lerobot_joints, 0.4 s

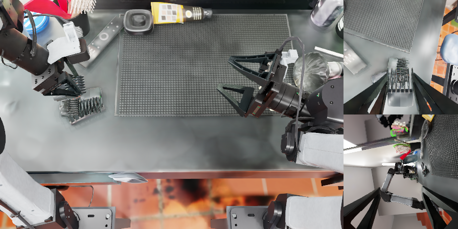R joints -10 86 14 80 -75 107, 275 -115 186, 42 91 4, -13 10 -99, 87. L joints 13 108 79 -75 28 86, 306 220 93, -9 -50 -86, -93 -28 25, 50. Camera 7 3 701, 34 -1 -94, -1 -100 1
{"right_j1.pos": -10.0, "right_j2.pos": 86.1, "right_j3.pos": 13.8, "right_j4.pos": 80.3, "right_j5.pos": -75.0, "right_j6.pos": 107.0, "right_grip.pos": 88, "left_j1.pos": 12.9, "left_j2.pos": 107.9, "left_j3.pos": 79.5, "left_j4.pos": -74.6, "left_j5.pos": 27.8, "left_j6.pos": 85.9, "left_grip.pos": 51}

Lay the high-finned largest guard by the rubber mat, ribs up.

{"right_j1.pos": -10.0, "right_j2.pos": 86.1, "right_j3.pos": 13.8, "right_j4.pos": 80.3, "right_j5.pos": -75.0, "right_j6.pos": 107.0, "right_grip.pos": 88, "left_j1.pos": 7.5, "left_j2.pos": 112.6, "left_j3.pos": 83.5, "left_j4.pos": -79.4, "left_j5.pos": 41.2, "left_j6.pos": 69.7, "left_grip.pos": 41}
